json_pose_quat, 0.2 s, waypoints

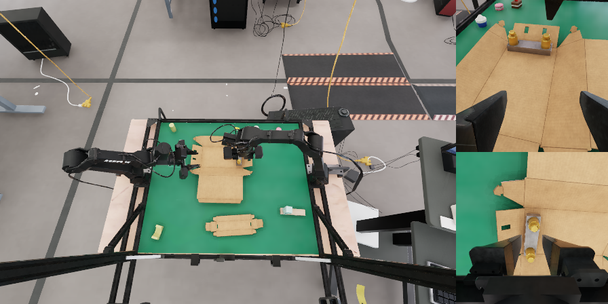R 88 -63 97, 4 6 -100, -7 100 6, 30. L 71 160 115, 18 -88 -44, -98 -19 -2, 59. Camera -302 -5 1027, 41 1 -91, 1 -100 -1
{"right": {"position": [0.088, -0.063, 0.097], "rotation": [0.023, -0.033, 0.999, 0.031], "gripper": 0.030}, "left": {"position": [0.071, 0.160, 0.115], "rotation": [0.331, 0.651, -0.545, 0.412], "gripper": 0.059}}

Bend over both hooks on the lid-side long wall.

{"right": {"position": [0.074, -0.081, 0.091], "rotation": [0.090, -0.188, 0.974, 0.092], "gripper": 0.021}, "left": {"position": [0.059, 0.186, 0.101], "rotation": [0.292, 0.662, -0.598, 0.344], "gripper": 0.030}}
